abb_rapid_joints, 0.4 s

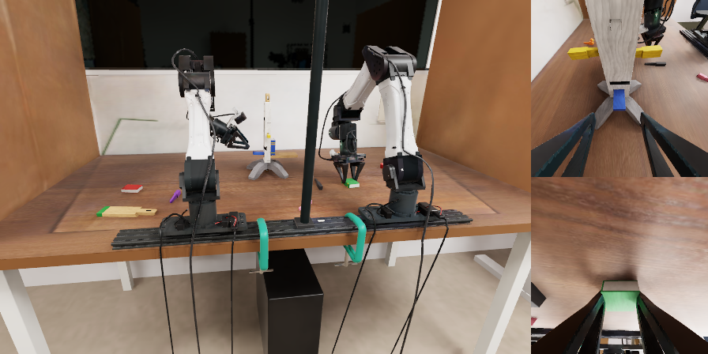R joints 5 114 68 -59 1 -3, 283 -230 17, -24 -3 -97, 14 -99 0, 39. L joints 2 131 103 -66 58 95, 435 126 118, 1 -85 -52, -100 0 -1, 59. Camera -597 174 378, 93 -11 -36, -12 -99 0
T_ROB_R: MoveAbsJ [5.0,113.6,68.5,-58.7,1.3,-3.1], vmax, fine, tool0;
T_ROB_R: g_MoveTo 39.2;
T_ROB_L: MoveAbsJ [2.1,131.5,103.4,-65.7,58.4,95.3], vmax, fine, tool0;
T_ROB_L: g_MoveTo 59.2;

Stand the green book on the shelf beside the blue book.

T_ROB_R: MoveAbsJ [4.0,108.4,73.1,-65.1,-0.2,-4.8], vmax, fine, tool0;
T_ROB_R: g_MoveTo 28.0;
T_ROB_L: g_MoveTo 59.1;
